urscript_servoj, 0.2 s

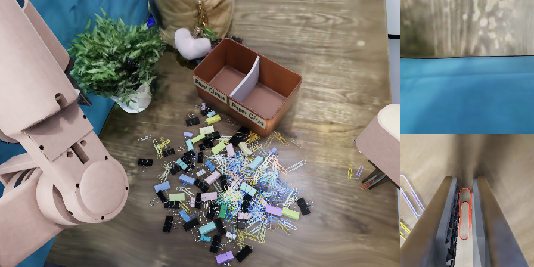R joints -28 93 32 -51 48 95 86, 482 -123 12, 0 -1 -100, -67 -74 0, 6. L joints -143 -102 -116 98 -137 138 133, 423 412 211, 0 -1 -100, -100 1 0, 82. Camera 267 121 592, 40 18 -90, 21 -97 -11
servoj([-0.4826, 1.6266, 0.5589, -0.8868, 0.8304, 1.6595, 1.5045]) # right
rq_move(236) # right
servoj([-2.4995, -1.7819, -2.0217, 1.7143, -2.3840, 2.4113, 2.3155]) # left
rq_move(1) # left

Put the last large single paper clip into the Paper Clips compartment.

servoj([-0.4755, 1.6206, 0.5549, -0.9163, 0.8381, 1.6593, 1.4876]) # right
rq_move(242) # right
